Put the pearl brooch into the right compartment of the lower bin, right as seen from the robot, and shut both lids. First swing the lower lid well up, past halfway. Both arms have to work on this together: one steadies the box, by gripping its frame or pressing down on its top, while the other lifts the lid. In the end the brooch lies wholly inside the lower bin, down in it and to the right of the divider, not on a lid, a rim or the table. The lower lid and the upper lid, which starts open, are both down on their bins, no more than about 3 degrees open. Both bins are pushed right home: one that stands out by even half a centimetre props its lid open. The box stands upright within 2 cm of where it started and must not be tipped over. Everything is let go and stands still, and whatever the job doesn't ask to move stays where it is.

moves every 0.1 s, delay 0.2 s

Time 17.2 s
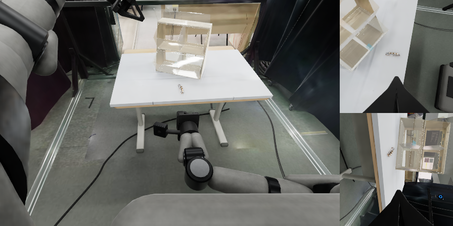C546 R511613357493525597499403525000e583593274 L476550404568570520528500404000e445526303

B512516491
B512516491
B512516491
B512516491
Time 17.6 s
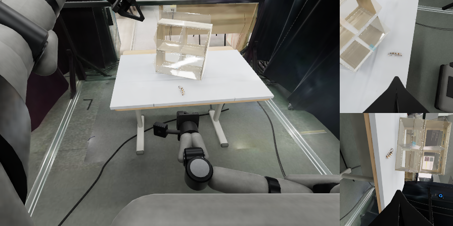C546 R511613357493525597499403525000e583593274 L476550404568570520528500404000e445526303

B512516492
B511516492
B511516492
B511516492
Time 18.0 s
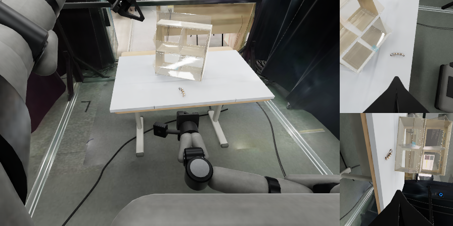C546 R511613357493525597499403525000e583593274 L476550404568570520528500404000e445526303

B512516491
B512516491
B512516491
B512516492
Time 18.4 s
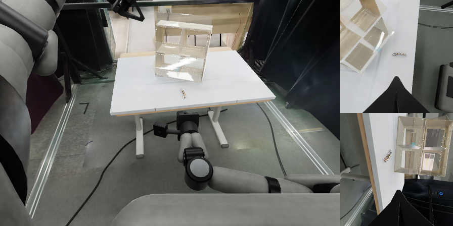C546 R511613357493525597499403525000e583593274 L476550404568570520528500404000e445526303

B511516492
B511515492
B511515492
B512515491
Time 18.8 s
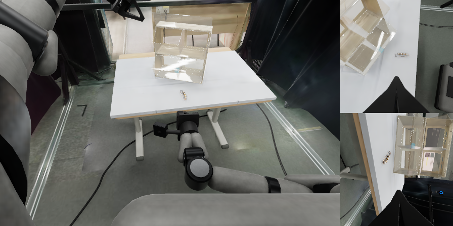C546 R511613357493525597499403525000e583593274 L476550404568570520528500404000e445526303

B512516491
B512516491
B511516492
B511516492
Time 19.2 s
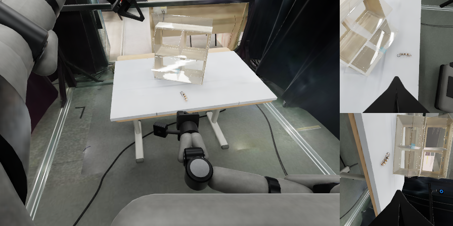C546 R511613357493525597499403525000e583593274 L476550404568570520528500404000e445526303

B511516492
B512516491
B512516491
B512516491
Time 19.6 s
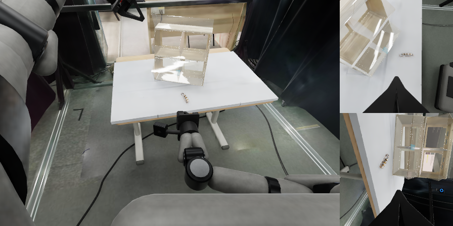C546 R511613357493525597499403525000e583593274 L476550404568570520528500404000e445526303

B511516492
B511516492
B511516492
B512516491
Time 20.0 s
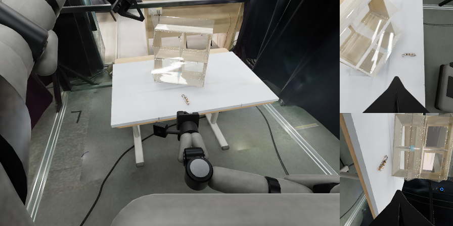C546 R511613357493525597499403525000e583593274 L476550404568570520528500404000e445526303

B512516491
B512516491
B511516491
B511516492
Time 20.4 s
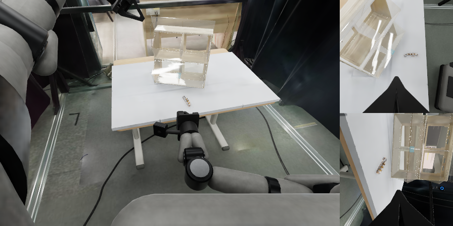C546 R511613357493525597499403525000e583593274 L476550404568570520528500404000e445526303

B511516492
B511516492
B512516491
B512516491
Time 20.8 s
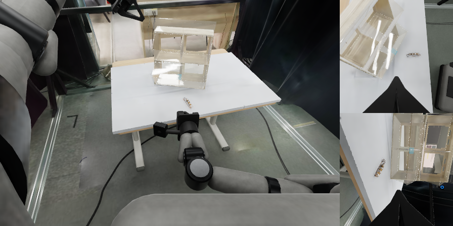C546 R511613357493525597499403525000e583593274 L476550404568570520528500404000e445526303

B512516491
B511516492
B511516492
B511516492
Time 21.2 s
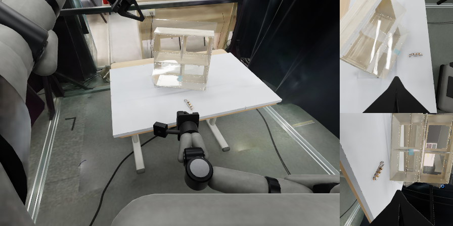C546 R511613357493525597499403525000e583593274 L476550404568570520528500404000e445526303

B511516492
B511516491
B511516491
B512515491
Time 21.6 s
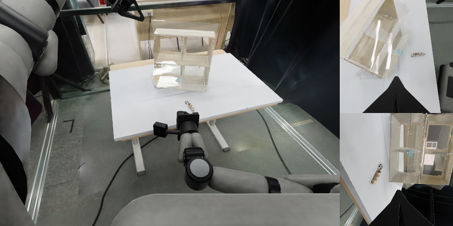C546 R511613357493525597499403525000e583593274 L476550404568570520528500404000e445526303

B512515491
B512516492
B511516492
B511516492
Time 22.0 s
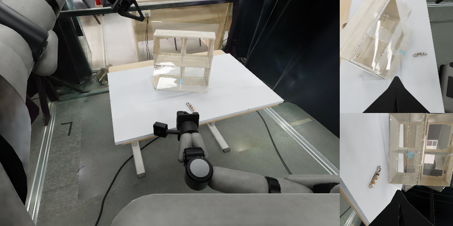C546 R511613357493525597499403525000e583593274 L476550404568570520528500404000e445526303

B511516491
B511516491
B511516491
B511516491
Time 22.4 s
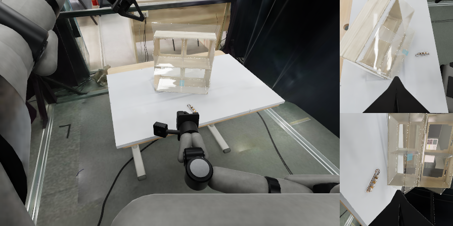C546 R511613357493525597499403525000e583593274 L476550404568570520528500404000e445526303

B511516492
B511516492
B512516492
B512516491
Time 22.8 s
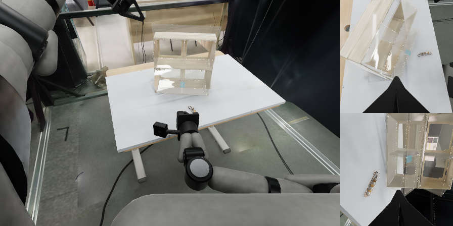C546 R511613357493525597499403525000e583593274 L476550404568570520528500404000e445526303

B512516491
B511516491
B511516492
B511516492
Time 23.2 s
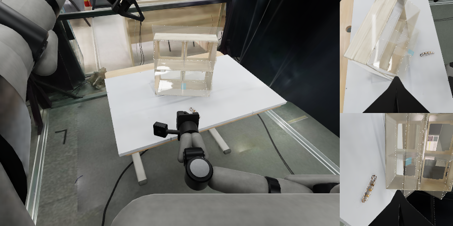C546 R511613357493525597499403525000e583593274 L476550404568570520528500404000e445526303

B511516492
B511516492
B511516491
B511516491
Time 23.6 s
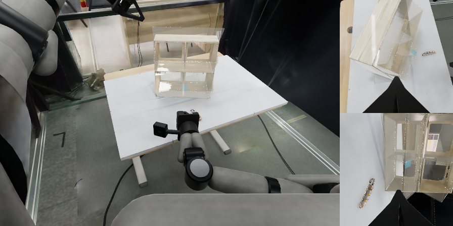C546 R511613357493525597499403525000e583593274 L476550404568570520528500404000e445526303

B511516491
B511516491
B511516492
B511516492
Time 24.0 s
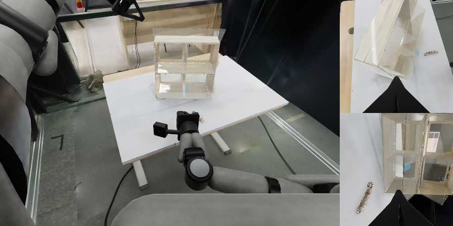C546 R511613357493525597499403525000e583593274 L476550404568570520528500404000e445526303

B511515492
B512515492
B512515491
B512516491
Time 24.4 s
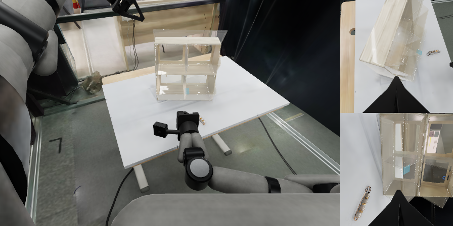C546 R511613357493525597499403525000e583593274 L476550404568570520528500404000e445526303

B511516491
B511516492
B511516492
B511516491
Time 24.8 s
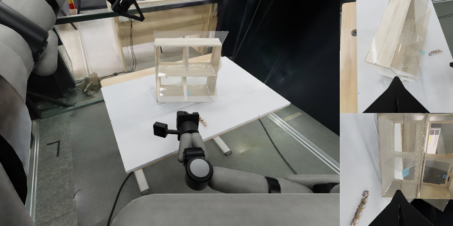C546 R511613357493525597499403525000e583593274 L476550404568570520528500404000e445526303

B511516491
B511516491
B511516492
B511516492
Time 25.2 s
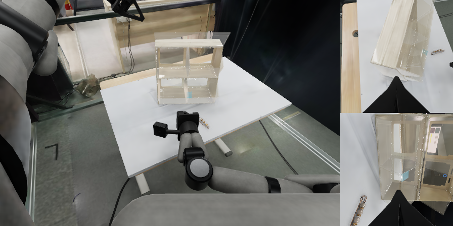C546 R511613357493525597499403525000e583593274 L476550404568570520528500404000e445526303

B511516492
B511516491
B511516491
B508512494
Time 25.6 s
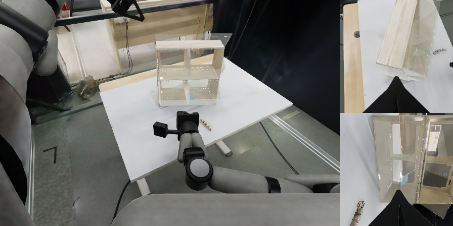C546 R511613357493525597499403525000e583593274 L476550404568570520528500404000e445526303

B505508497
hold
hold
hold
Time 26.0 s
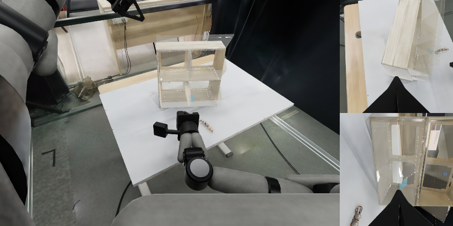C546 R511613357493525597499403525000e583594274 L476550404568570520528500404000e445527303

hold
R500501504 L511509503
R501503508 L522519505
R501504510 L530527506
R501501506 L523519503
R500502506 L520516503
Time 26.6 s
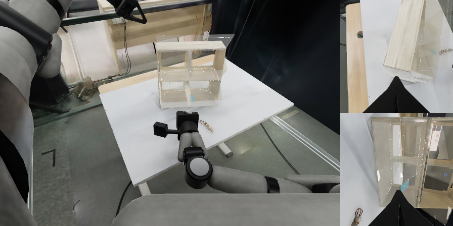C546 R511614360493525597498403525000e583594274 L481556406567571521529501404000e446528304

R501503508 L521518505
R502503510 L524521505
R500501506 L519518502
R500503508 L511515501
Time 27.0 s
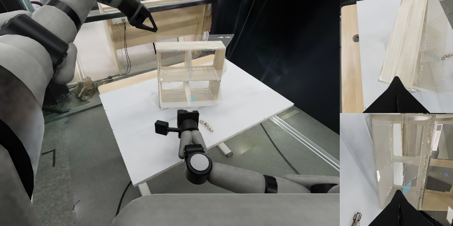C546 R512616363493525597498403525000e582595274 L489562407569570521528501404000e449532306

R501504510 L504516502
R502504510 L503515501
R500503508 L503514499
R500502508 L503508499
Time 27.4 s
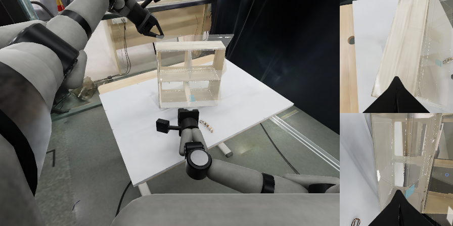C546 R512618366493525597498403525000e581595274 L492568408569570520529500404000e451535307

R501502508 L502504499
R501502507 L501502500
R500500504 L500504500
R499498501 L499506499
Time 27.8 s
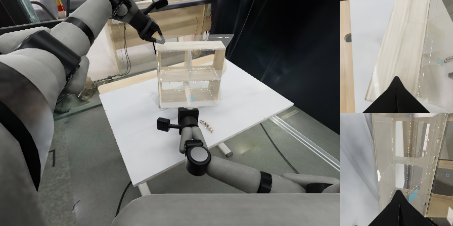C546 R513620369493525597498403525000e580596274 L493571408568570520529500404000e450537307

R499498500 L500507498
R500498500 L500504499
L499503499
L499503499
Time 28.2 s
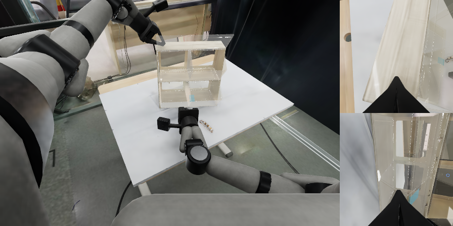C546 R513620369493525597498403525000e580596274 L493573407568570521529500404000e450538307

R500498500 L500503499
L499503499
L500503499
L500503499
L499503500
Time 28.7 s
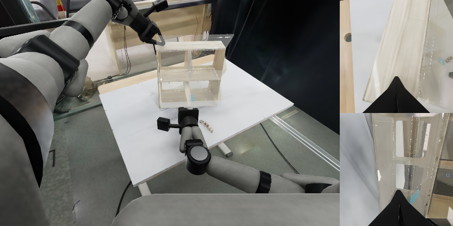C546 R513620369493525597498403524000e580596274 L493573407568570521529501404000e450538307

L499503500
L501501499
R500501508 L500503499
R499502516 L500506499
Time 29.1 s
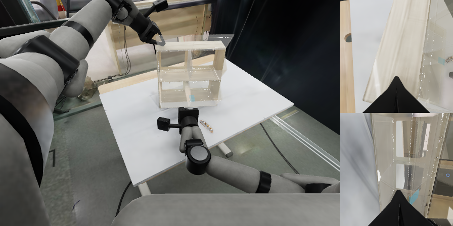C546 R513620369493525597498403524000e579596274 L493573407568570521528501404000e449538307

R498501518 L500509499
R496498516 L500511499
R497495513 L500510499
R499491512 L499510499
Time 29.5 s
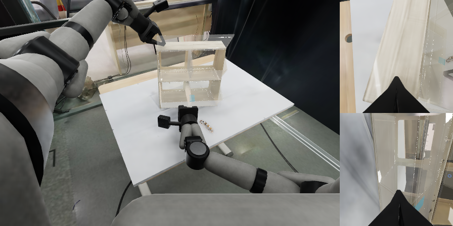C546 R512622374493526596498403526000e577597275 L493573408569570521528502404000e449539307

R498485504 L498509499
R499480498 L498509499
R500474494 L498510499
R502471493 L498510499
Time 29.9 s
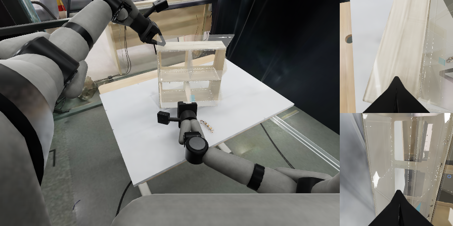C546 R512619376493526596499403526000e577595277 L493573408569569521528502404000e449539307

R502467495500501499500 L498509499
R502465497498501499500 L498509499
R502463503494500499500 L498510499
R502465507492500498500 L498510499
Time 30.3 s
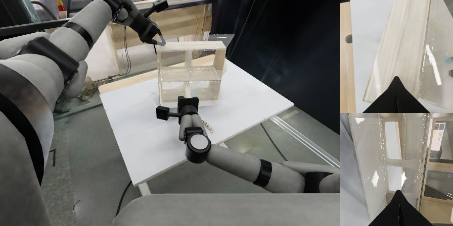C546 R512609373493529596500404529000e581590281 L493573408569569521528502404000e449539307

R502474507495501499500 L498510499
R501479507496500499500 L498509499
R501486506494500499500 L498509499
R501483507495501499500 L498510499
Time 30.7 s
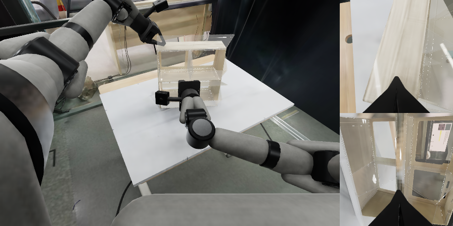C546 R512600376493537592498407537000e583582287 L493573408569569521528502404000e449539307

R501483507496501499500 L498509499
R501489505497500500500 L498509499
R500489504497500500500 L498510499
R500491504496500500500 L498509499
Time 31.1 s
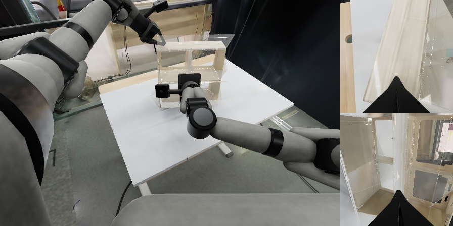C546 R512596378494544590497410544000e583577291 L493573408569569521528502404000e449539307

R500488506496500500500 L498509499
R500488506497501500500 L498509499
R498489505497500499500 L498509499
R498491503 L498510499
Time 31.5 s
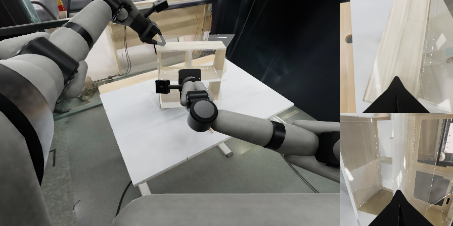C546 R512594379494549587497413549000e583574293 L493573408569569521528502404000e449539307

R500494502 L498509499
R500496501 L498509499
R500496501 L498509499
R500496501 L498509499
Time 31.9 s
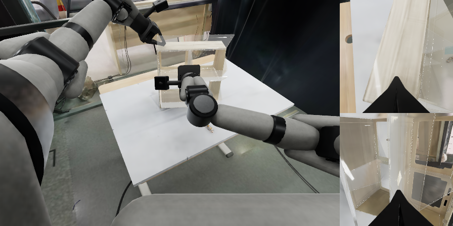C546 R512593380494551586496414551000e583572294 L493573408569569521528502404000e449539307

R500497501 L498509499
R500497501 L498510499
R500498500 L498509499
L498510499
L498510499
L498509499
L498510499
L498510499
R500498501 L498510499
R500497502 L498509499
R500497502 L498510499
R500498502 L498510499
R500503486495505504514 L498509499
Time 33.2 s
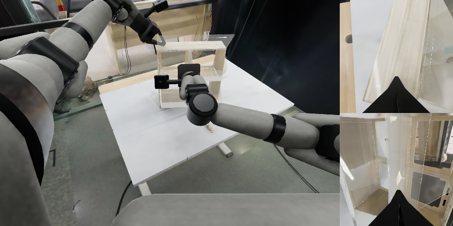C546 R512592380494551586496414551000e583572295 L493573408569569521528502404000e449539307

R501507472490510507509 L498510499
R500509468487510508513 L498510499
R503507475488509508505 L498510499
R510508482488511508512 L498510499
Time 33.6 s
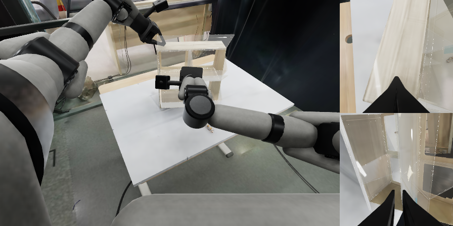C546 R513596372499561579509421561010e581572295 L493573408569569521528502404000e449539307

R512511483487511508509 L498509499
R512519480486512509513 L498509499
R515526479485511510508e494522475 L498509499
R508516484489508505505 L498509499
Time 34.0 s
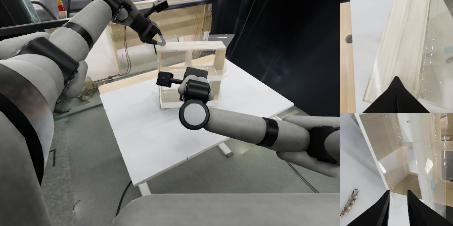C546 R518597367503571570527432568025e579576293 L493573408569569521528502404000e449539307

R508507487490508504509 L498509499
R510508487489509508508 L498509498498499502500
R508504489491509505505 L498509498498499502500
R506508488489508504509 L498509498498499502500
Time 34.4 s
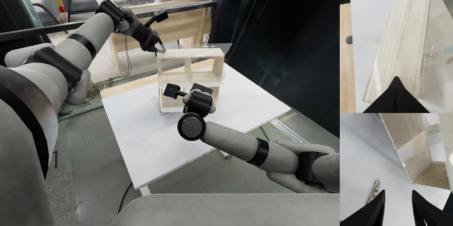C546 R523613362504581558541446573036e576589286 L494583408570569522528502404000e449544307

R508509489487511506508 L498509498497499501500
R514513490486513508505 L497509498497499501500
R511516488485512508500 L498509497497499501500
R510517491485512508500 L497509497498499502500
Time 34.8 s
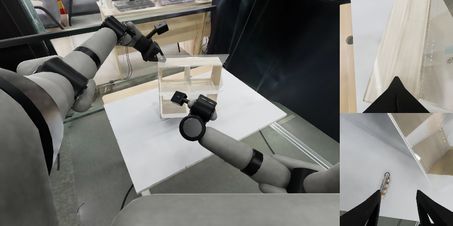C546 R527628359503589545555461574044e572596280 L494593408570569521527502404000e451548307

R510515495486512508500 L497509497498499502500
R509515498487510508500 L497509497497499501500
R507514498489508507500 L497510497497499501500
R506512499492507505500 L497510497
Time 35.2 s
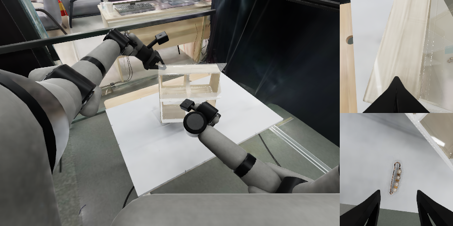C546 R531642358499596527570482569045e567601278 L494600408569569521527502404000e452551307

R502506499495504502500 L497510497
R501506497496503502500 L497510497
R502506498495504503500 L497510497
R505507499495504503500 L497510497
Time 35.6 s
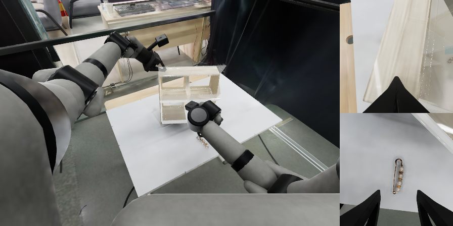C546 R533647358496598520575490565045e565601279 L494602408569569521528502404000e453552308

R504508498495504502500 L497510497
R504506499496504502500 L497510497
R503505500495504503500 L497510496e499503499
R501504499497502502500 L497510496
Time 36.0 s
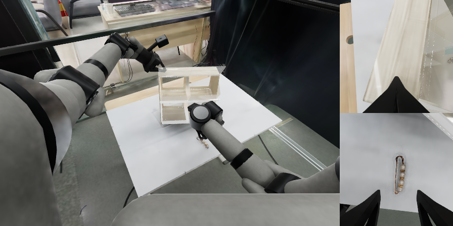C546 R535651358493599514579497561045e564601280 L494603408569569521528502404000e454552308

L497510497
L497510497
L497510497
L496510496497499501500
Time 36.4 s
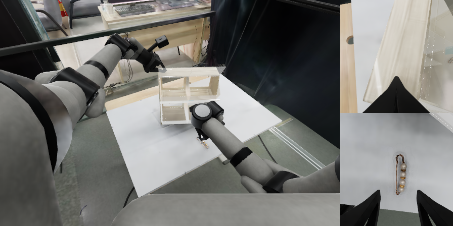C546 R536652358491599510580501559045e562600280 L494603409569569522527503404000e454552308

L497510496497499501500
L497510496
L497510496
L497510496
L497510496
L497510496
L496510496
L497510496
R500513502500501500500 L497510496
R501526504500503500500 L497510496
R496534499 L497510496
R492533495497500502500 L496510496
